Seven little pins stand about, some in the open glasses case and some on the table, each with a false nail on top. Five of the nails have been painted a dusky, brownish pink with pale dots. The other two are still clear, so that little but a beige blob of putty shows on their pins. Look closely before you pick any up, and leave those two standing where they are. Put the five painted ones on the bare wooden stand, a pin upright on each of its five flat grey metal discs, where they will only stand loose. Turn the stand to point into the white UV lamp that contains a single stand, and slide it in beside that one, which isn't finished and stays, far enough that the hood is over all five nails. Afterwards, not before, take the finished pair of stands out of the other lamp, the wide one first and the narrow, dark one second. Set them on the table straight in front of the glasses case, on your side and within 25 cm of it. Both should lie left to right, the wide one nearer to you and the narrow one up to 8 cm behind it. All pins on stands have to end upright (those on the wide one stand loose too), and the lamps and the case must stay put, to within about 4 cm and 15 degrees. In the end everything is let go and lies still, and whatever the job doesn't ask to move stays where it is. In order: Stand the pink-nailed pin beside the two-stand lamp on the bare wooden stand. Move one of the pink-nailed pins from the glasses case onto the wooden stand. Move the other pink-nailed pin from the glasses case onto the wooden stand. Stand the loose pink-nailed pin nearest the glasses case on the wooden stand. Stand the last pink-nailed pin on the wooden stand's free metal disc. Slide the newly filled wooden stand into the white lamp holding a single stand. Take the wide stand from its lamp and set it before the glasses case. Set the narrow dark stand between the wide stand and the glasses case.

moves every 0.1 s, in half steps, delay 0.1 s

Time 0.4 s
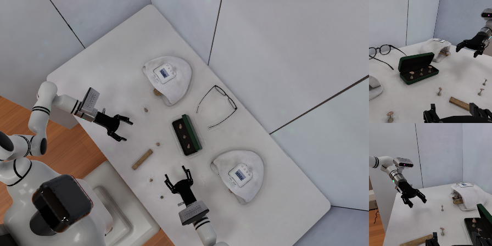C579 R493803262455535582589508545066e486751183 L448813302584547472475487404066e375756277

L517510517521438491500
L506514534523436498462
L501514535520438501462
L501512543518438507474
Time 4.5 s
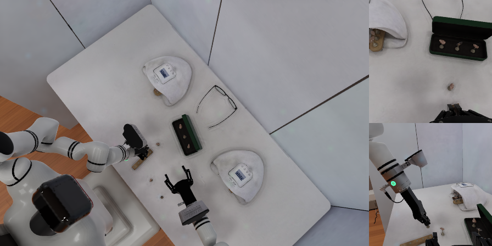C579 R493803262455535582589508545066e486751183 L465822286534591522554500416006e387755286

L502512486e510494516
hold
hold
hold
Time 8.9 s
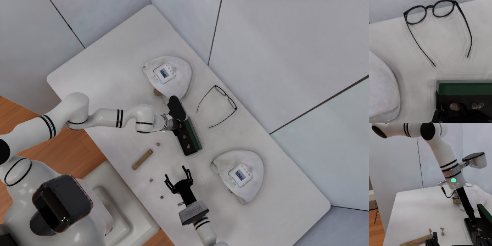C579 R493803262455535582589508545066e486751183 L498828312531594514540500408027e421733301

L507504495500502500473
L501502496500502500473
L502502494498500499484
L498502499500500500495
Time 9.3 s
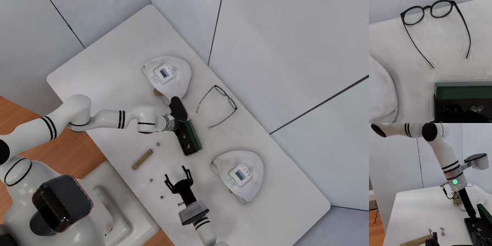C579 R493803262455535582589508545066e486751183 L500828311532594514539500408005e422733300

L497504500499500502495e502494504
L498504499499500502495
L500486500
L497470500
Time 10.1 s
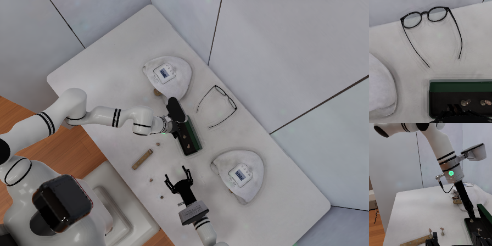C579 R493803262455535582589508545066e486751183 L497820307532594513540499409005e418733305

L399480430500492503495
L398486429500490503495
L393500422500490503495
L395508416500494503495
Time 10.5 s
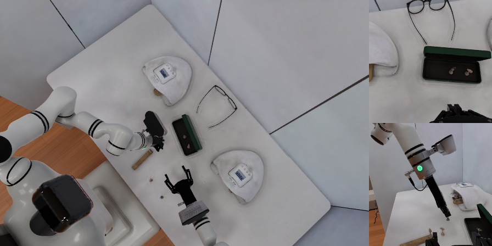C579 R493803262455535582589508545066e486751183 L478814292532593517548499412005e407739307

L412528428499496504495e473528480
L430542440e480522480
L458544467
L480540480500500503495
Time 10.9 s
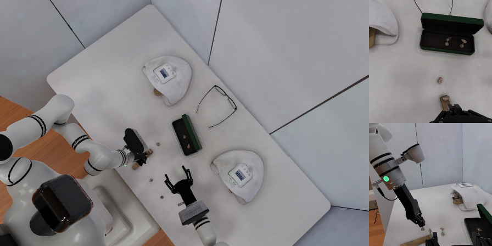C579 R493803262455535582589508545066e486751183 L463819280531594518551499414005e401744303

L492524494
L494512492e505496504
L493506496e506492508
L493506499
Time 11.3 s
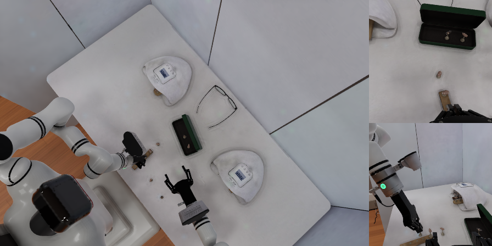C579 R493803262455535582589508545066e486751183 L462823279531593518552499415005e400746302

L493506496
L493506496
L494504498
hold
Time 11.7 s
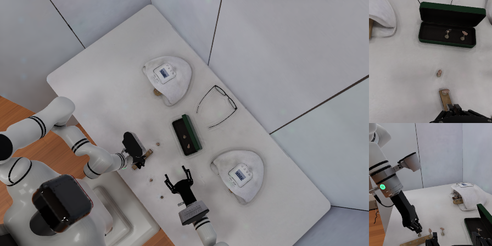C579 R493803262455535582589508545066e486751183 L462823278530594518552500414005e401745302

hold
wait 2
L503508505
L509514511
L508516509
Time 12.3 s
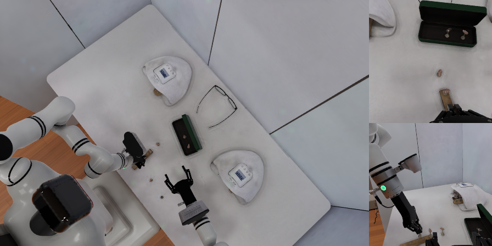C579 R493803262455535582589508545066e486751183 L462824279530594518551500414005e401745303

L506514505
L503510503e508490509
L502506501e509490511
R499496510508510496500 L503502503500502500514
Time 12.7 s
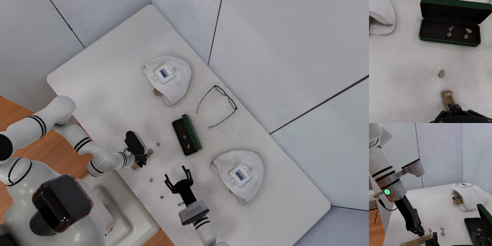C579 R493803262455535582589508545066e485751183 L463827280530594518552500414005e401744303

R502494520515520492500 L500502500500500500513
R503502531523536491500 L500502500500500500511
R509510539527548489500
R508518541522556493462e385520465 L498484496
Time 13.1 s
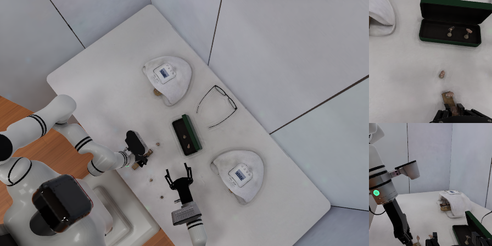C579 R495803267473527593596496529066e473755181 L463827280529594518551500414017e402743304

R510518540518560494462e399506433 L494468495e512484513
R521522528504566501474 L494460510e508478525
R529532519491566508492 L493460530503500497500
R526526519480560514500 L495472571506496492531
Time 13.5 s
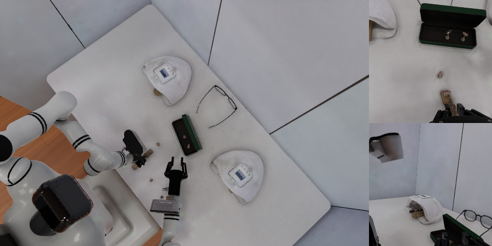C579 R497806276513519597599489489029e453757172 L462821280530594517551500414017e402741307

R524532515471556522500 L496484604509496489531
R522526514464546524500 L498496632512494486521
R512532513460540534500 L500502636513494482505
R515522516457534529500 L500508639514494480500
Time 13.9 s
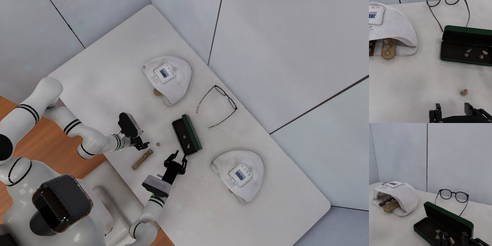C579 R501812280541543580590497456028e448756169 L462818300538589523552500415048e392736316

R509518521457530532500 L497514636513494482500
R505514525456524533500 L501516635513494482500
R502510528455520535500e632472644 L505518633513494482500
R502510528456516536500e603450650 L511518617510496485500
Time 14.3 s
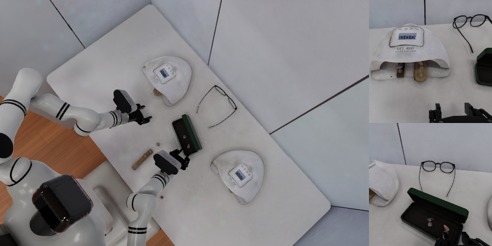C579 R503818282541575551577501437028e467756186 L464821327549581533556500417048e379732321

R505512528457514535500 L514520601508498491500
R501512524466510531500 L519514564504498493500
R493510523475506526500e539424596 L521508534e508512491
R500504513487504512500e528452550 L516504506
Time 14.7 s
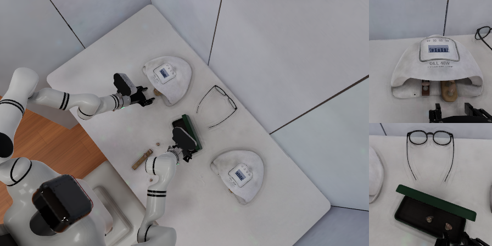C579 R504823286523594524570500429028e481745212 L466825346553576538557501418048e377731321

R509492511 L503504500
R499496504
hold
hold
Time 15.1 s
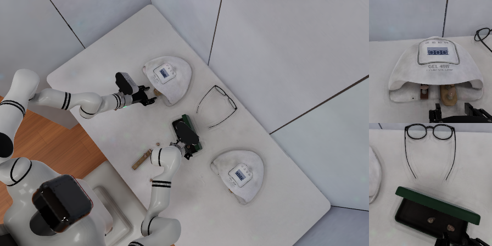C579 R505822287521596520569500428028e484739218 L467825346554576537557500418048e377733320

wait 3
R505512504
R511524509
R511528512
R510526516e506480518
R507520511e510480516
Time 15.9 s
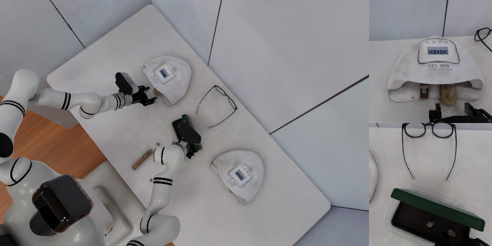C579 R506827288521596520569500428028e483738220 L467825346554576537557500418048e377733320

R511508509
R507504504501500498472
R503500503500500500472
R501502498500500500484
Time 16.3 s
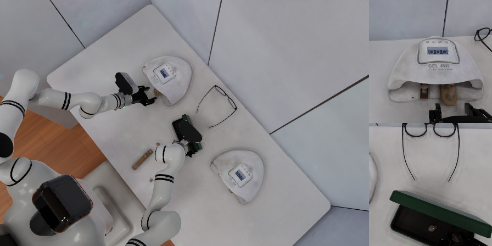C579 R507829290521596520569500428011e484736222 L467825346554576537557500418048e377733320

R501500498500500500495
R503502497500500500495
R504502495498500499495
R503486497
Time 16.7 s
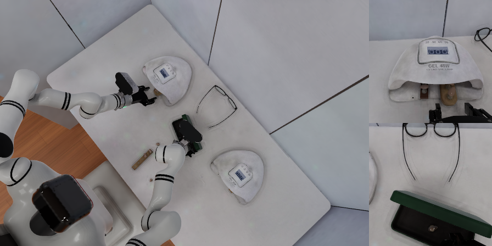C579 R507829290520596520569501428005e484736222 L467825346554576537557500418048e377733320

R501470498
R485460496
R468462486500498500495e524502478
R427470472e516512472
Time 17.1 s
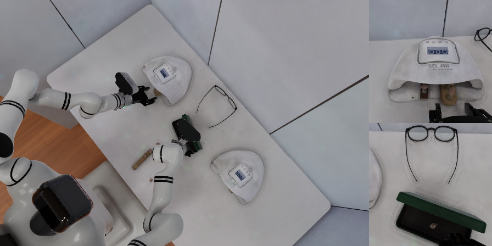C579 R505823290521596520569500428005e486736220 L467825346554576537557500418048e377733320

R399474461500494500495
R377480459499492502495
R372486457499492502495
R369492460500492500495e472516502
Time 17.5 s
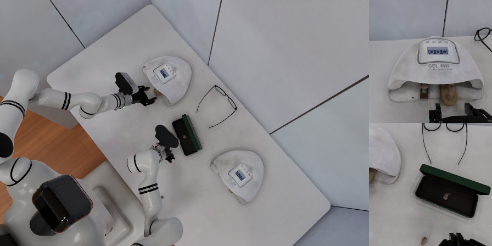C579 R484817282520596521572500430005e485740216 L467825346554576537557500418048e377733320

R369498460500492500495e479500519
R394514470499490502495
R416528481499492502495
R454532492e500474531
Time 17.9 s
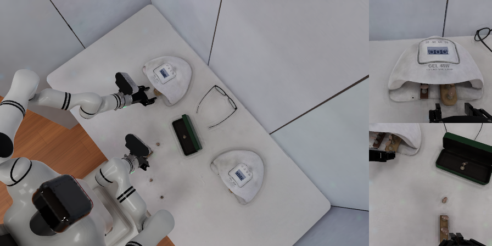C579 R461819275519596521574500433005e481741218 L467825346554576537557500418048e377733320

R480530502
R500516503
R499504502
hold
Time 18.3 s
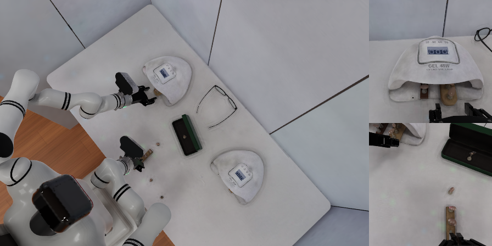C579 R457824274519596521575500434005e480738222 L467825346554576537557500418048e377733320

hold
R503506505
R508514509
R508516506
R505516504e508480515
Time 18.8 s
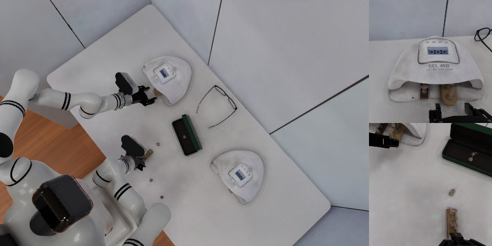C579 R458825276519596522575500434005e481738222 L467825346554576537557500418048e377733320

R500510503e509474521
R503502505
R503502503501500498514
R501504498500500500513
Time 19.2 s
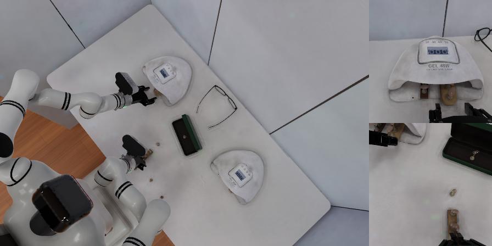C579 R459827276519596522575500434006e482735224 L467825346554576537557500418048e377733320

R500502500500498500510e505484512
Re505484512
R500484500
R497474497
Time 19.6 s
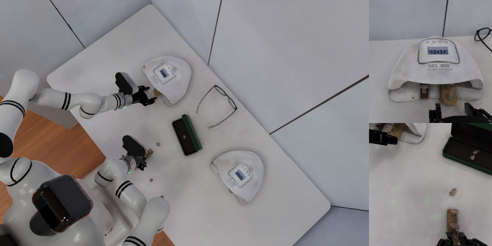C579 R459827276519596522576500435017e482733226 L467825346554576537557500418048e377733320

R500470503
R506472508e513468519
R527476530496492502510e520454522
R546478554495484503510
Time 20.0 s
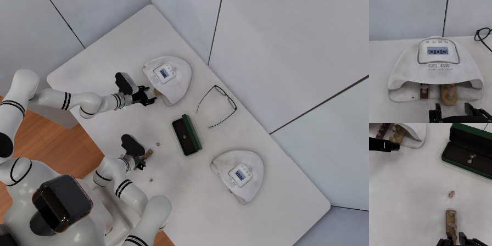C579 R459822277518596521577500436019e484729228 L467825346554576537557500418048e377733320

R566490561496488505507
R565506550495486506500
R548512533496492505500
R529512519
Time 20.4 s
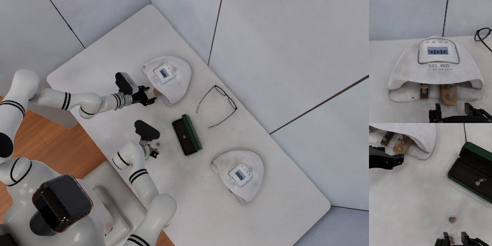C579 R471822287513597519584499445027e488724229 L467825346554576537557500418048e377733320

R506508508
R497502503e500492506
R494500500e500490506
hold
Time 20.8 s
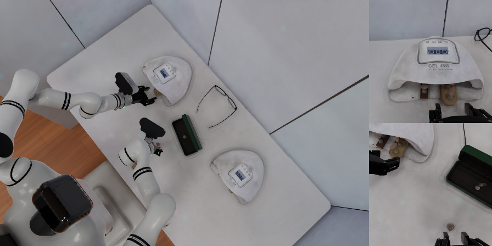C579 R473823288512598519584500445027e487723230 L467825346554576537557500418048e377733320

hold
hold
hold
R503512505
R507524511
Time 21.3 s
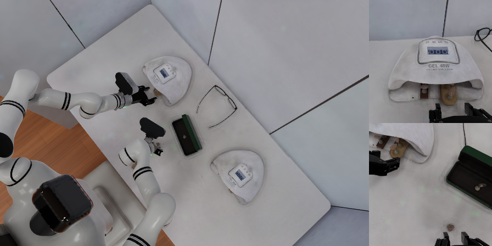C579 R473823289512597519584500445027e487723230 L467825346554576537557500418048e377733320

R505530512
R502530513
R499522510
R496514505
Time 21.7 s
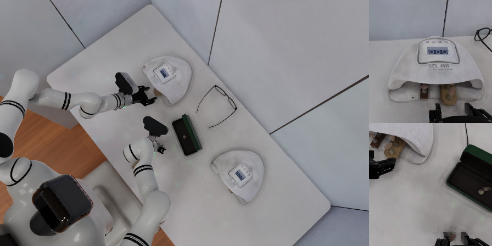C579 R476829291513597519584500445027e484725231 L467825346554576537557500418048e377733320

R496506502500500500473
R497502500500500500473e499490507
R499500502500500500484e500490506
R500498503500500500494
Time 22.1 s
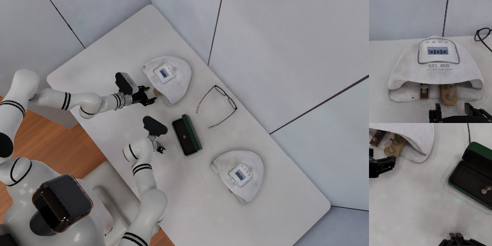C579 R475830292512597519584500445006e482725232 L467825346554576537557500418048e377733320

R502500501500500500494
R498500499500500500494
R500482494
R499464492
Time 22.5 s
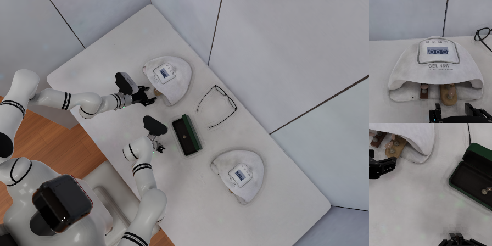C579 R474829292512598519584500445006e483724232 L467825346554576537557500418048e377733320

R491438464500502500494
R476420438501504498494
R457442421500504497494
R438468421500506497494
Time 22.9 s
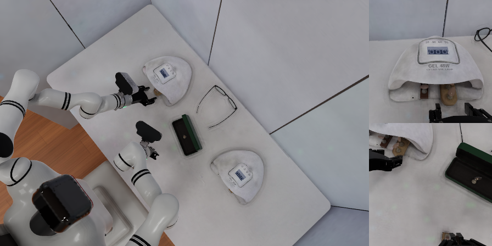C579 R469817283512598519582501443006e491719230 L467825346554576537557500418048e377733320

R422512434498504499494
R424542451
R446548470499500502494
R471542488
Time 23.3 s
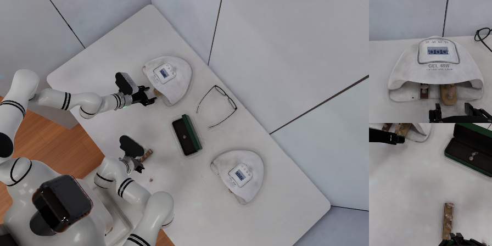C579 R455820271514597518580500440006e488722231 L467825346554576537557500418048e377733320

R496524499
R494508498
hold
hold
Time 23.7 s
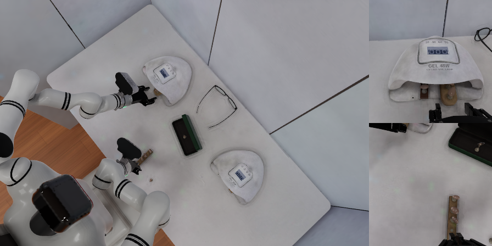C579 R453824271513598518580500440006e485725230 L467825346554576537557500418048e377733320

hold
R506508502
R510514506
R509516508
R503516505
R502512501
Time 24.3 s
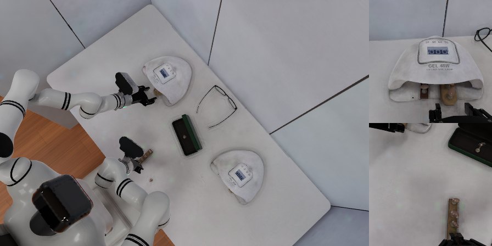C579 R455826272513597518580500440006e485726230 L467825346554576537557500418048e377733320

R500508500
R500504500500500500514
R498504499500500500512
R498502499500500500509
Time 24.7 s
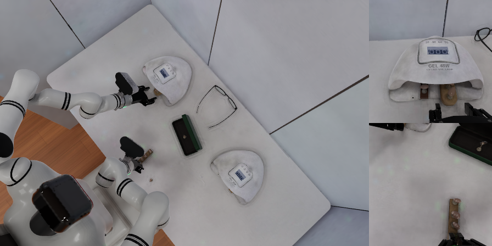C579 R455827272513598518580500440012e485726230 L467825346554576537557500418048e377733320

hold
R500486497
R497472495
R502464486
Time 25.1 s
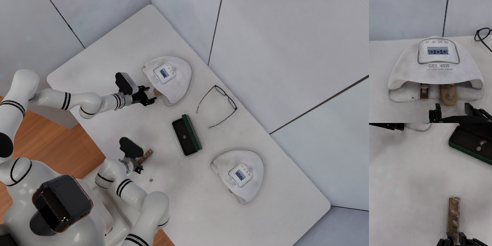C579 R454826271513598518580500440017e485726230 L467825346554576537557500418048e377733320

R507464477
R528476448496498502511
R545488423492496504511
R558504416492498504507
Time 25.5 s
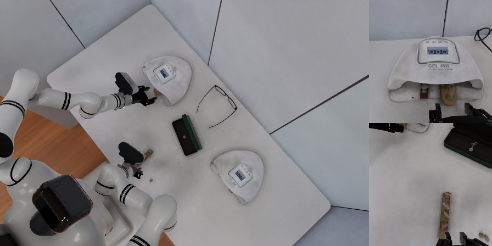C579 R456820264511598517581501442023e492723227 L467825346554576537557500418048e377733320

R555510423493498505500
R542514454
R530516481e516524456
R511510496e503526471
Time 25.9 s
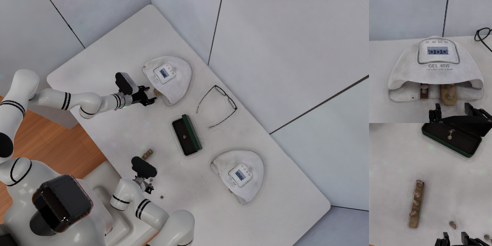C579 R465822251509599513582500443027e502722217 L467825346554576537557500418048e377733320

R504504495
hold
hold
hold
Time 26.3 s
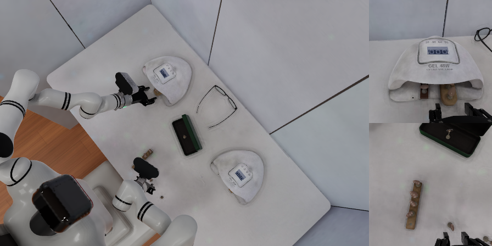C579 R466823251509599513582500443027e502725214 L467825346554576537557500418048e377733320

hold
R503512505
R508524509
R509530511
R508528512e487532484
R504520508e487532481
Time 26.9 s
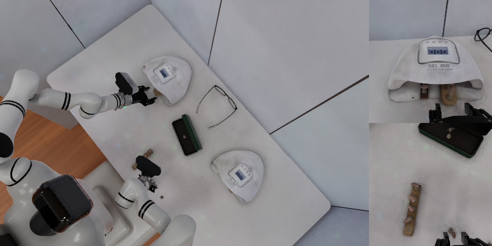C579 R468827253509599513582500443027e501726214 L467825346554576537557500418048e377733320

R500514503
R499508502500500500472
R499502502500500500472
R498500499500500500484
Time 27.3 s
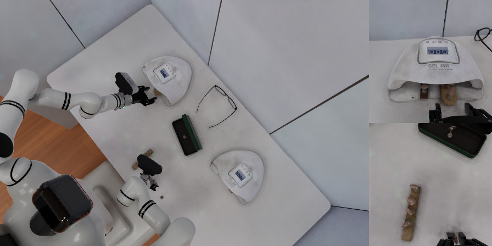C579 R469830254509599513582500443010e500730212 L467825346554576537557500418048e377733320

R501500498500500500495
R500500500500500500495
R500500500500500500495
R499488502
R495476503
R467468524500506500495e476508525
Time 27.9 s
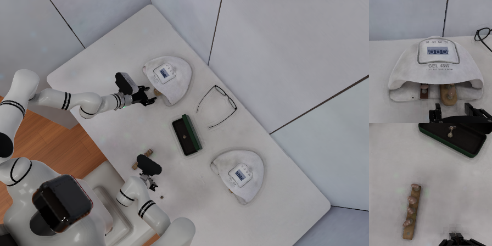C579 R468828254509599513582500443006e499730213 L467825346554576537557500418048e377733320

R439466538500512500495e451512548
R412476548500510503495
R410486550500508500495
R432498537500506500495
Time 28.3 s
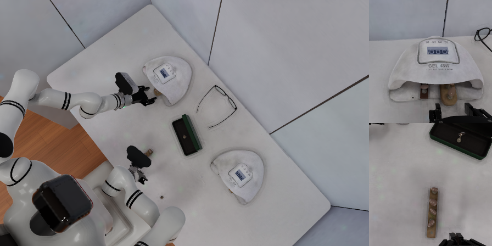C579 R457823262510599512577500436006e491731221 L467825346554576537557500418048e377733320

R453508521
R484508510e485488521
R492500506e498486514
R503498503
